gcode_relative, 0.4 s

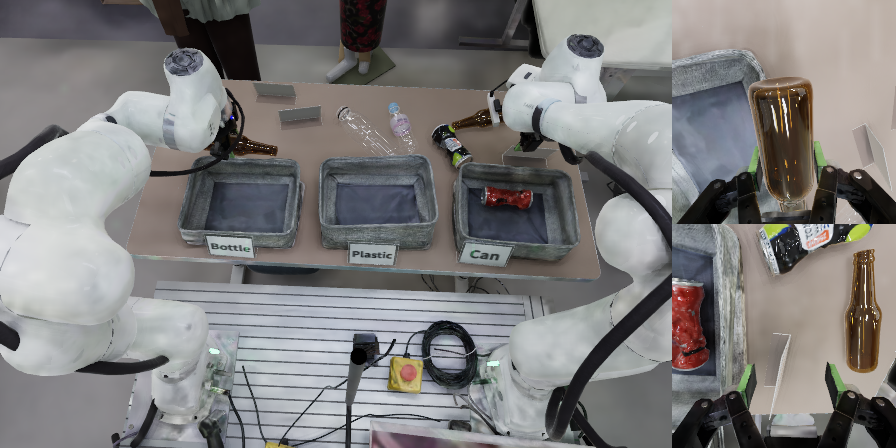R 557 -400 116, 15 1 -99, 98 15 15, 76. L 484 322 136, 19 -1 -98, 97 -13 19, 54. Camera -178 29 1046, 44 2 -90, 4 -100 0

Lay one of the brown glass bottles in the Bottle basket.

T1 G91 G1 X100.5 Y-5.2 Z-8.8 A-0.9 B6.0 C7.4 S76.0
T2 G91 G1 X-60.8 Y-7.7 Z-6.7 A-1.4 B-5.8 C6.6 S34.6
